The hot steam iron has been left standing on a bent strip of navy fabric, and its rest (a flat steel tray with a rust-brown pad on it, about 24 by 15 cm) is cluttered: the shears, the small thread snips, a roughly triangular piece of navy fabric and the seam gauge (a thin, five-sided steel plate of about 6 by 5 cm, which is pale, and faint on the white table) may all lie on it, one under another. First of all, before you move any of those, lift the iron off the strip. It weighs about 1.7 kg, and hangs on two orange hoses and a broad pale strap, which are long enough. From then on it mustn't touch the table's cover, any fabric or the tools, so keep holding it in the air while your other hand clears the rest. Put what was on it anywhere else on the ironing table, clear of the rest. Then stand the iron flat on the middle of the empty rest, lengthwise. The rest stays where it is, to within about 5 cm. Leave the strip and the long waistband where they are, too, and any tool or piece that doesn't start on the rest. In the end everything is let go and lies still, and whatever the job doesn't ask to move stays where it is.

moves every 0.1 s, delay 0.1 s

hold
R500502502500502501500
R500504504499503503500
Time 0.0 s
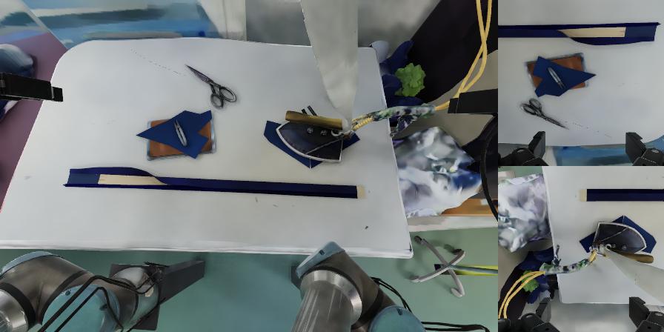C571 R585583301504587550400501507087 L404586314506588547400502509088

R500506506498506505500
R500510509497508507500
R500512512497511509500
R500514515496513510500
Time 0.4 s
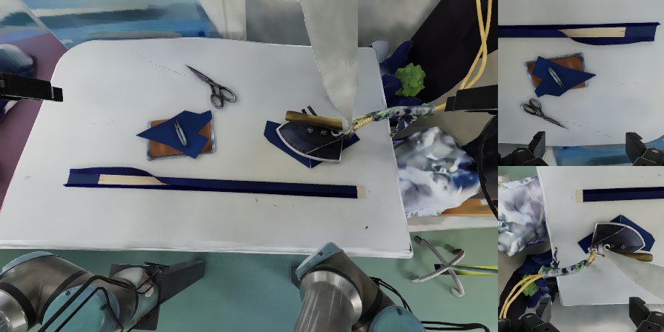C571 R585584302503588548401497511087 L404586314506588547400502509088

R499517518495516512500
R498520520494518513500
R497523523494521514500
R495526525493523515500
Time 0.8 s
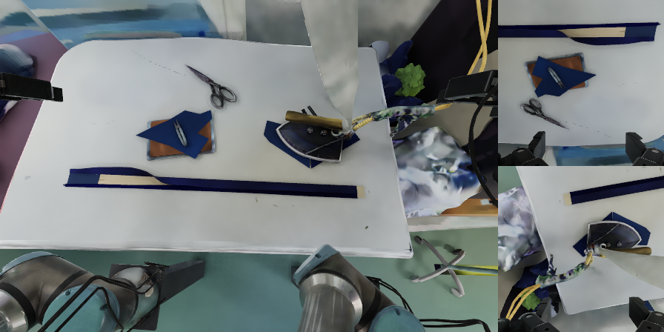C571 R585588306500590544404488524087 L404586314506588547400502509088

R493529527492525515500
R491532528491526515500
R489534530490527515500
R487537531489529514500
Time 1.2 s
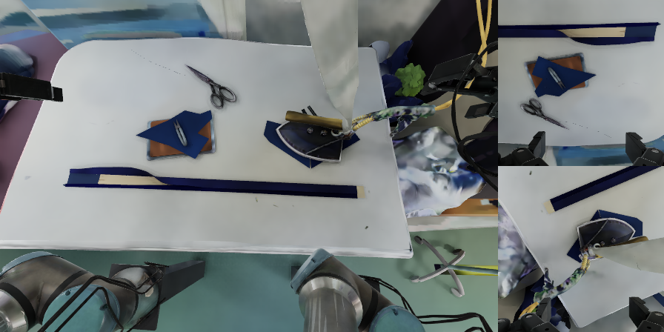C571 R583595312497592539413479544087 L404586314506588547400502509088

R485539532489530514500
R482542532488531513500
R479544532488532512500
R477546532488532511500
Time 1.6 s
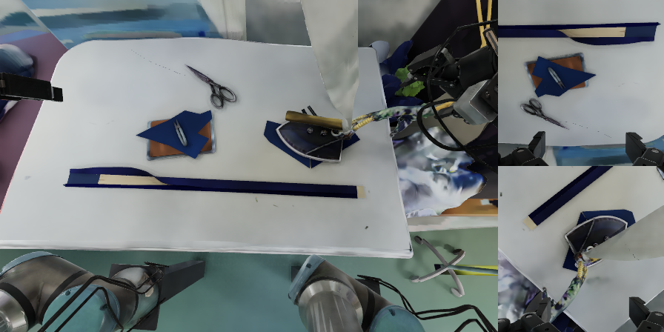C571 R580605319494595531429475566087 L404586314506588547400502509088

R474547531487533509500
R472549530487533508500
R470549529487533507500
R469550528488532505500
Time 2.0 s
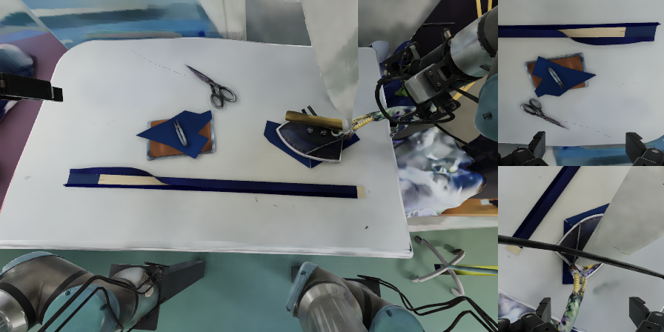C571 R574616326493597522452478585087 L404586314506588547400502509088

R468550526488532504500
R467550524489531503500
R467549521490530502500
R467547519490529501500
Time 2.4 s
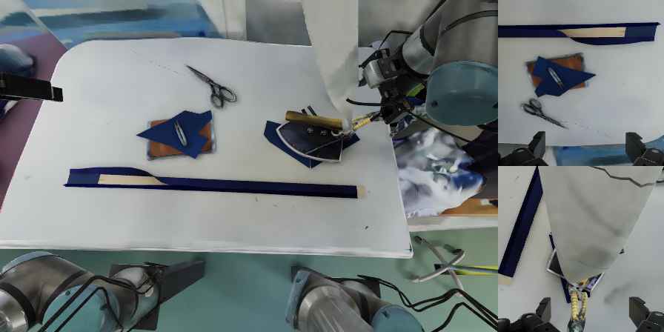C571 R566628332494599514477485596087 L404586314506588547400502509088

R467545516491527500500
R468543514492525499500
R470541512493523498500
R472537511493521498500
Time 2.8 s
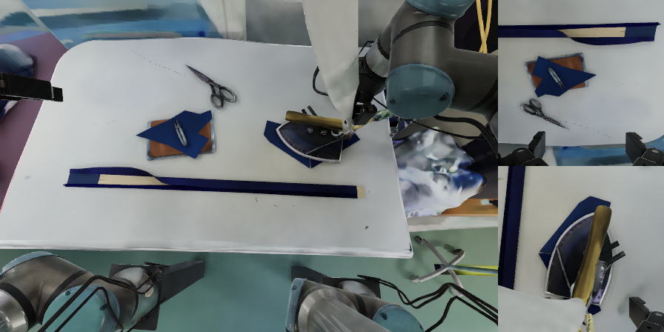C571 R558639336496600507500493600087 L404586314506588547400502509088

R475534509494519498500
R478529507495517498500
R481525506496514498500
R485520505497511498500
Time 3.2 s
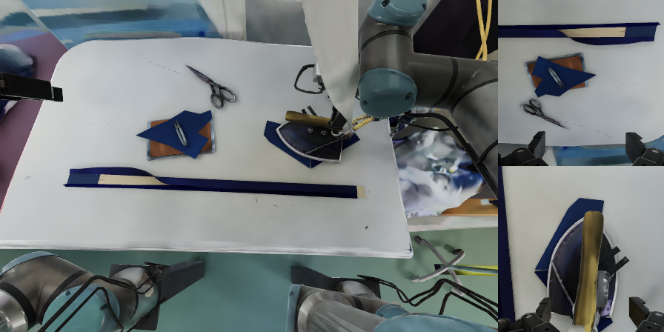C571 R552648338499600502516498599087 L404586314506588547400502509088

R489514504498508499500
R493509503499505499500
R496505502
R498502501
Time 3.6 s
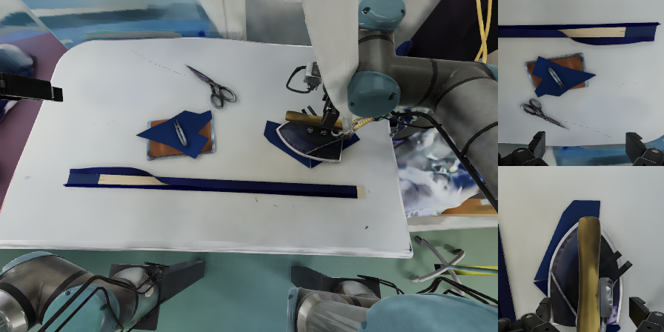C571 R549652339500600500524500597087 L404586314506588547400502509088

hold
hold
hold
hold
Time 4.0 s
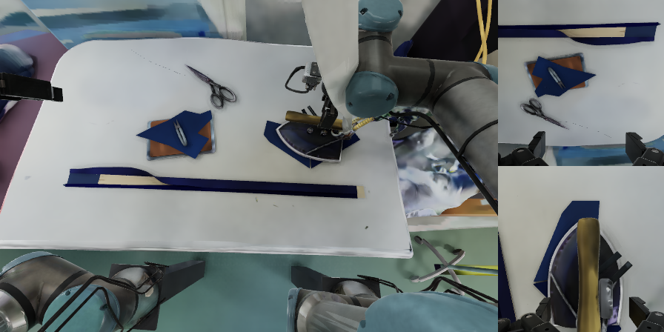C571 R549652339500600500525500597087 L404586314506588547400502509088

R503505500500500500478
R506510499500500500478
R509515498500500500478
R512519497
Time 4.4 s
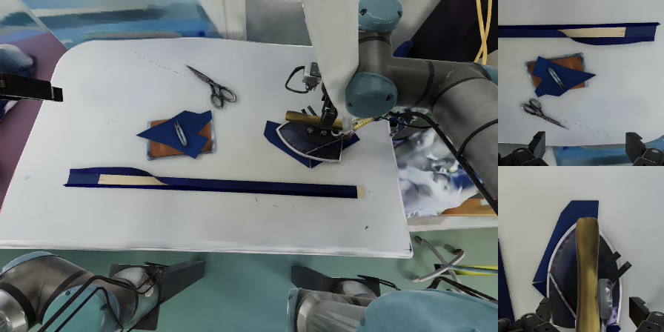C571 R549653339500600500525500597083 L404586314506588547400502509088

R513521497500500500486
R512519497
R509520497
R506522497
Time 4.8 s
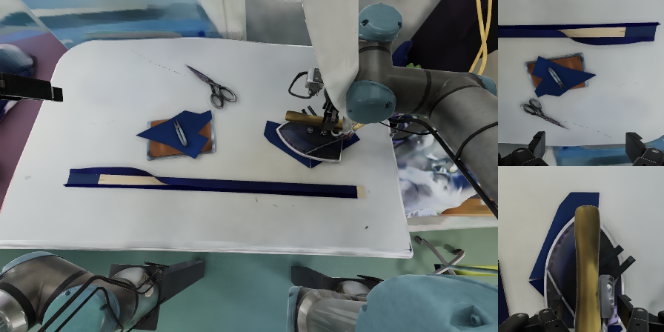C571 R552657339500600500525500597065 L404586314506588547400502509088

R504523498
R502525498
R501525499
R501521499
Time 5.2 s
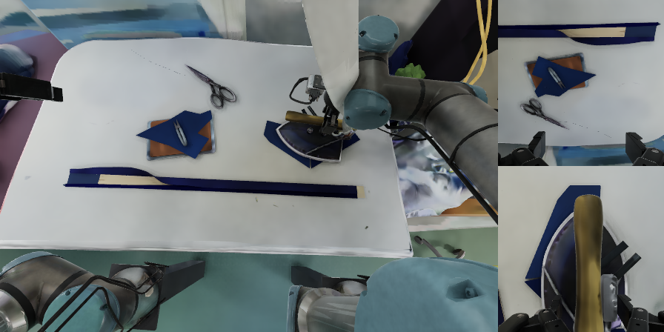C571 R553662339500600500525500597065 L404586314506588547400502509088

R501518499
R501515499
R501510499
R501507499
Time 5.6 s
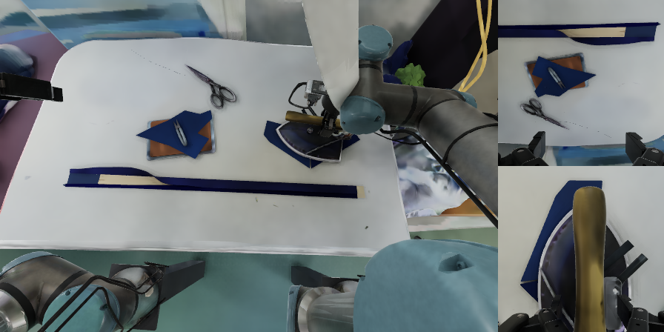C571 R553667339500600500525500597065 L404586314506588547400502509088

R500504499499500500460
R500502498499500500460
R500501498500500500460
R500500499
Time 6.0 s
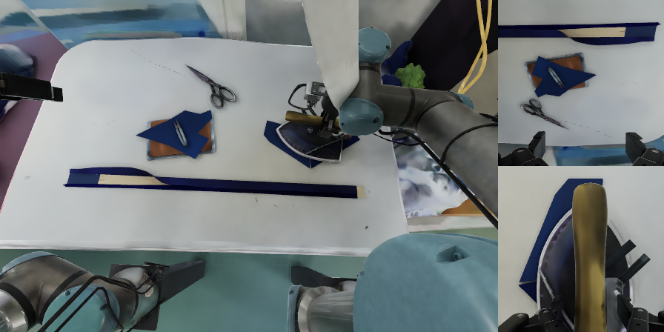C571 R553668339500600500525500597061 L404586314506588547400502509088

R500499499500500500460
R500499499500500500460
R500498500500500500466
R500498500500500500466
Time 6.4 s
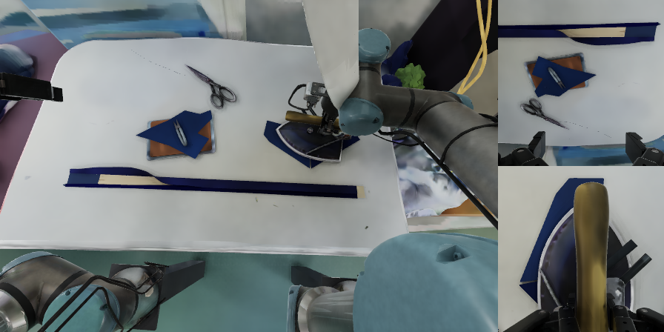C571 R553668339500600500525500597034 L404586314506588547400502509088

R500497500500500500466
R500497500
R500492501
R501487501
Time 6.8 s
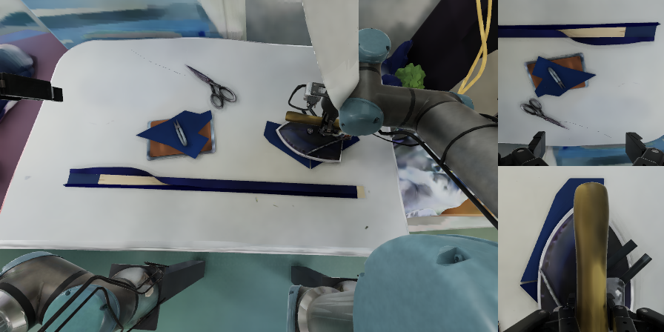C571 R553668338500600499525501597034 L404586314506588547400502509088

R501471502
R501456503
R495437510
R489424517
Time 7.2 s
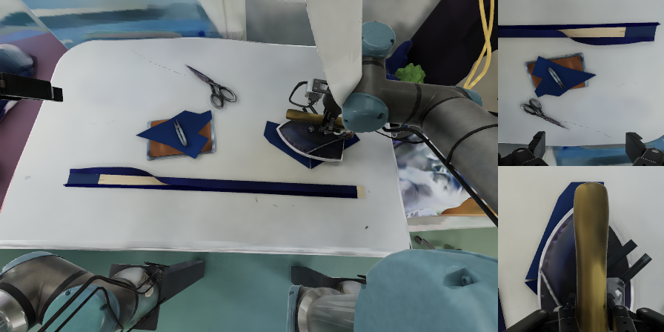C571 R553663338500600499525501597034 L404586314506588547400502509088

R483414523
R484431519
R482428521
R487448515
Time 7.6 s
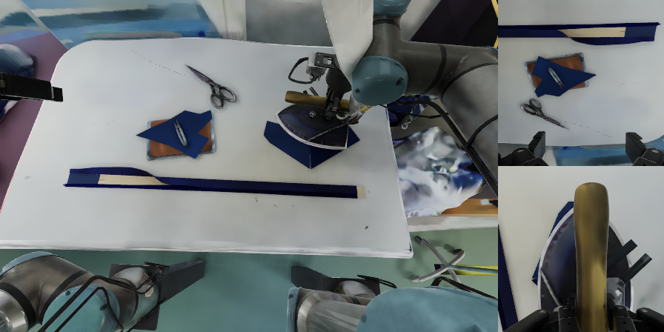C571 R550645342500600499525501597034 L404586314506588547400502509088

R491462512
R495476508
R497487505
R498492504
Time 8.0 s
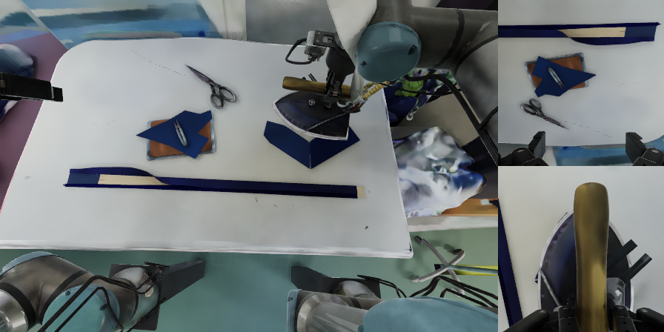C571 R547636344500600499525501597034 L404586314506588547400502509088

R499495503
R500496503
R500498502
hold
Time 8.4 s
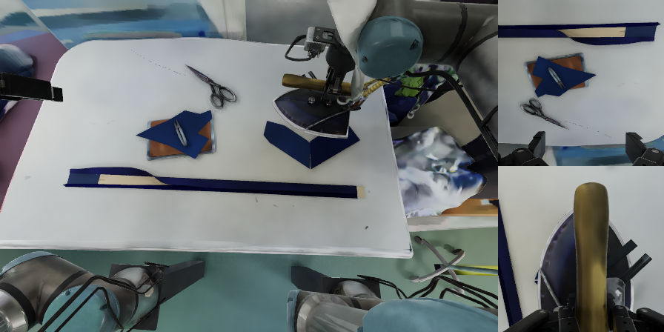C571 R547634345500600500525500597034 L404586314506588547400502509088

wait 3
L503504504499499500500
L511517516496497499500
L523537532492493497500
L536563550487489495500
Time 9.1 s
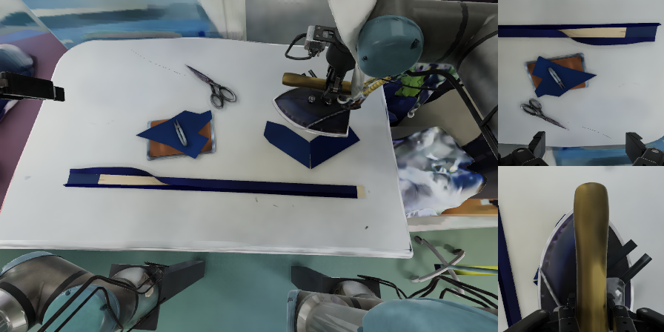C571 R547634345500600500525500597034 L405588316505589546400502508088

L548592562482484494500
L540579551485487495500
L545600553482484496500
L548619551480481496500
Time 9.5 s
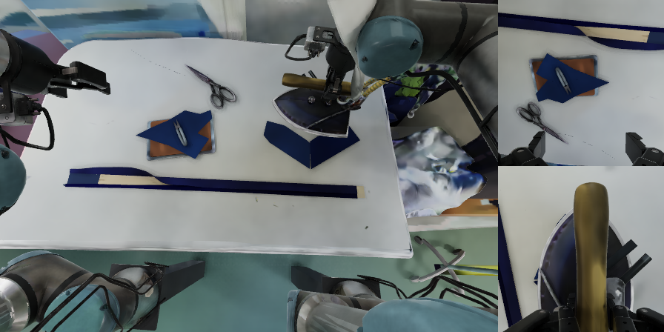C571 R547634345500600500525500597034 L414605329505593536400507497088

L539599539484484497500
L541619536482481498500
L539631529481480499500
L530607520484484499500
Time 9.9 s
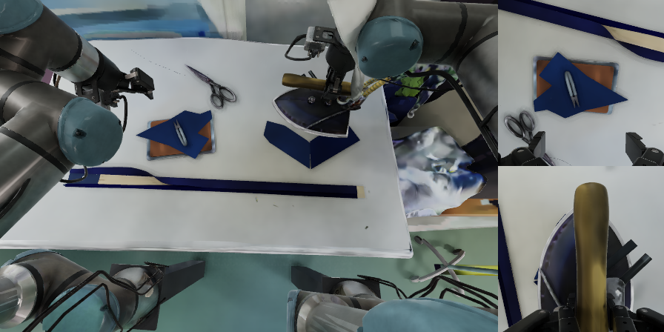C571 R547634345500600500525500597034 L424630339503597522402508481088

L529615513484483500500
L525613506484483501500
L521608501485484501500
L516589498488487501500
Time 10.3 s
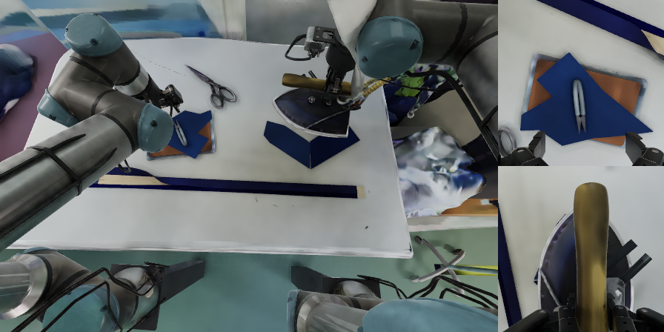C571 R547634345500600500525500597034 L432658344501600509406504466088

L510561496492491501500
L506537497495494501500
L503519497497497501500
L502510498
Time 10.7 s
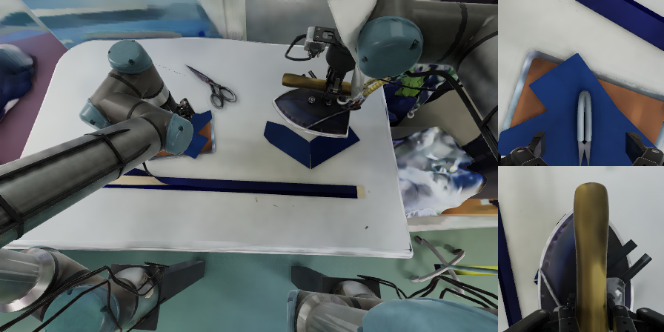C571 R547634345500600500525500597034 L435675343500600501409501458088

L501505499
L501503499
hold
hold
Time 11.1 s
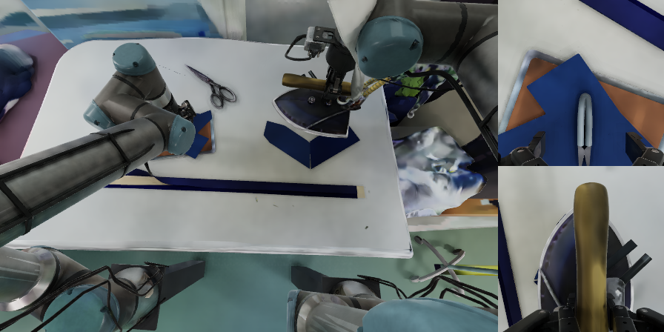C571 R547634345500600500525500597034 L435677343500600500410500457088

hold
hold
hold
L499505500500500500460
L499511500500500500460
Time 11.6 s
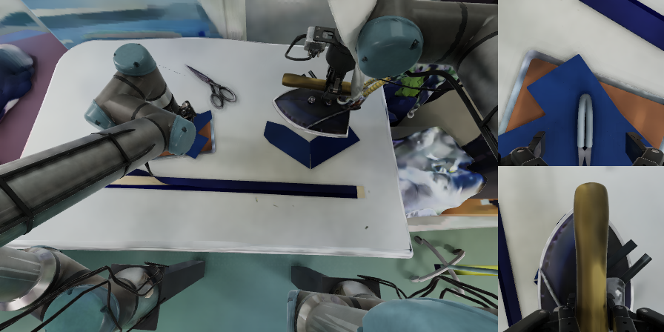C571 R547634345500600500525500597034 L435677343500600500410499457088

L499517500500500500460
L498521499
L498521499500500500469
L498519499500500500484
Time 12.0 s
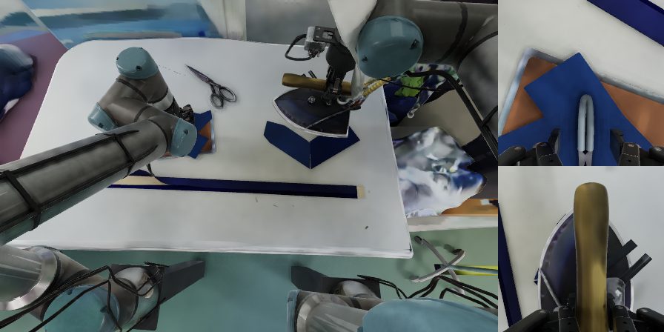C571 R547634345500600500525500597034 L435680343500600500410500457053

L498516500500500500495
L499511500500500500495
L499507500
L499503500500500500460
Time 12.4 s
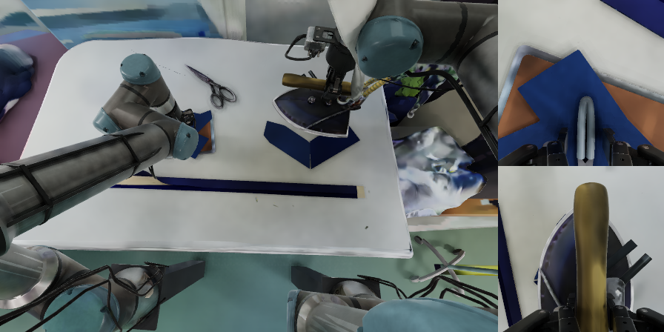C571 R547634345500600500525500597034 L435684343500600500410500457042

L499501500500500500460
L499500500500500500460
hold
L499499499500499500473
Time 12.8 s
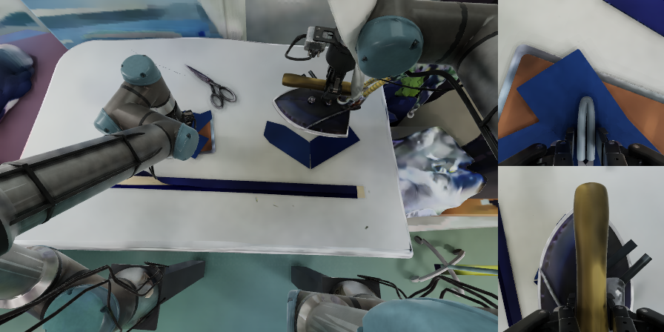C571 R547634345500600500525500597034 L435685343500600500410500457024

L499499499500499500482
L499499499500500500482
L500499500500500500482
L500490500
L500481500
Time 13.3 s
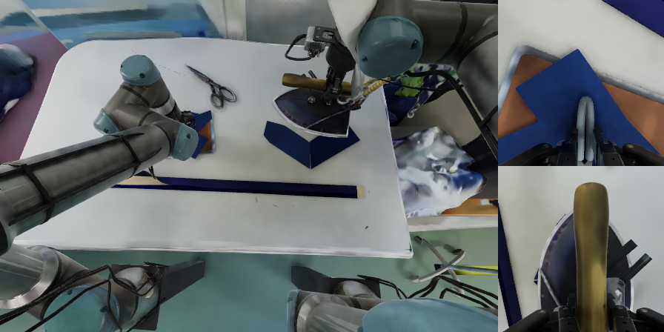C571 R547634345500600500525500597034 L435685343500600500410500457019

L516472499
L533465498501502500490
L548461497501503500490
L558459495501504500490
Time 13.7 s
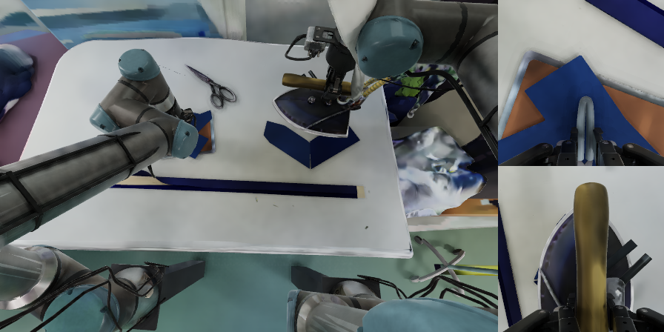C571 R547634345500600500525500597034 L437679342500600499410499457019

L562458495500505500490
L565457494500505500490
L566457494500505500490
L567457494500505499490
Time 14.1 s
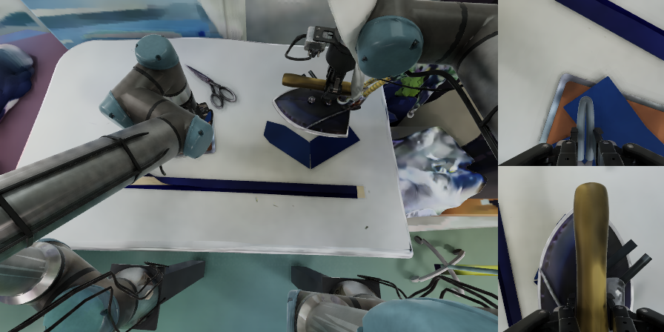C571 R547634345500600500525500597034 L451669341499600500408499460019

L551467495500504499490
L536477497500503499490
L521486498
L511493499
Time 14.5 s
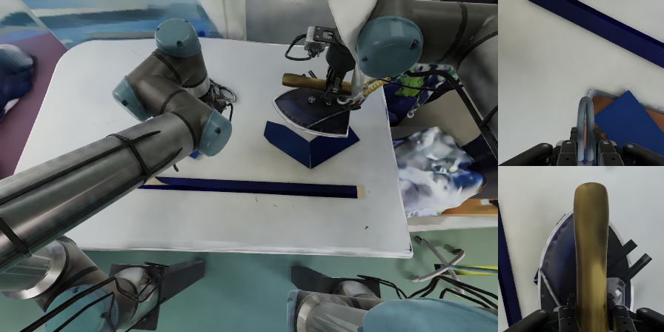C571 R547634345500600500525500597034 L464661340500600499407500463019

L506496500
L504497501
L503498501
L502499501
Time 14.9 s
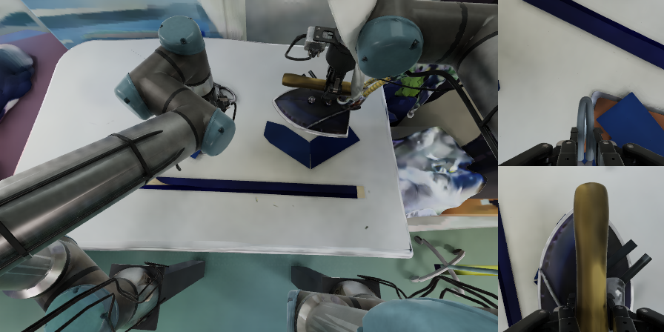C571 R547634345500600500525500597034 L466660339500600499407500464019

hold
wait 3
L505503499
L510504498
L516506498
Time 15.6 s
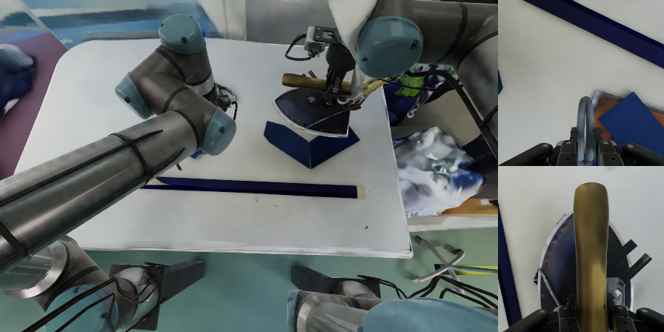C571 R547634345500600500525500597034 L467660340500600500407500464019

L515505498
L514509499500501500490
L512513499
L511517499
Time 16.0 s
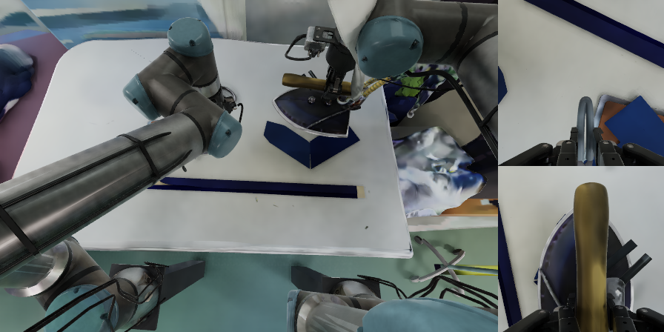C571 R547634345500600500525500597034 L470661339500600500407500464019

L510520498
L509523498500501501490
L509524498
L509524498
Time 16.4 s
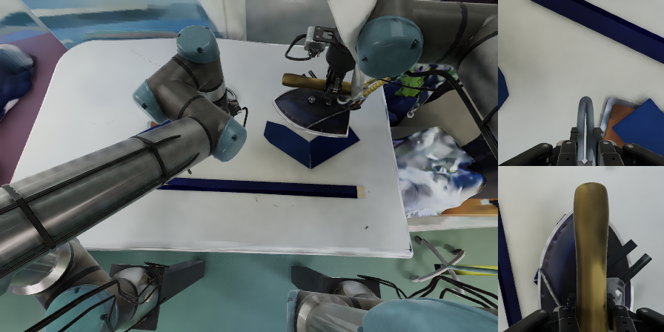C571 R547634345500600500525500597034 L473665339500600500406500465019

L509524498
L507519498
L507519498500501500490
L507519498
